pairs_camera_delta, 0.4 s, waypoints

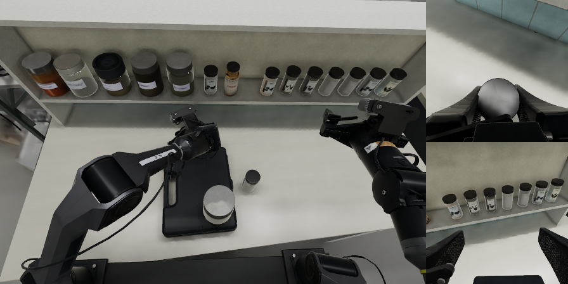R 321 -54 497, 15 -57 81, 98 18 -6, 99. L -93 -29 744, -37 -8 92, 85 -42 31, 42. Camera 694, 3 -51 -86

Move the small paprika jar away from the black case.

R: position x=+0 y=+0 z=+0 rotation rx=+0.0 ry=+0.1 rz=+0.1 grip=+1 | L: position x=+2 y=-18 z=-31 rotation rx=+0.0 ry=+0.7 rz=+0.0 grip=-42
